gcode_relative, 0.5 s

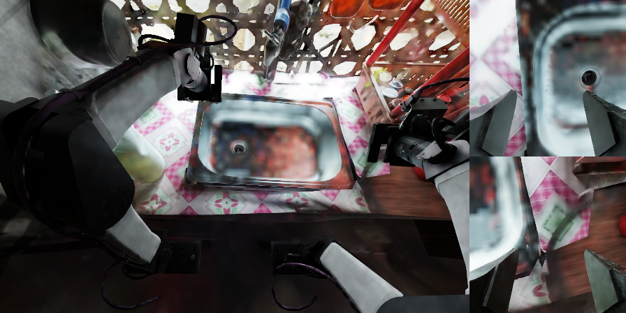R 275 -419 147, 68 -30 -67, -17 -95 25, 78. L 466 109 144, 61 -4 -79, -6 -100 0, 78. Camera 56 7 558, 43 0 -90, 1 -100 1

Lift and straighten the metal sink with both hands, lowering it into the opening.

T1 G91 G1 X0.5 Y-0.4 Z-0.8 A0.0 B0.0 C-0.1 S78.5
T2 G91 G1 X1.0 Y0.0 Z-1.1 A-0.1 B-0.3 C-0.1 S78.3
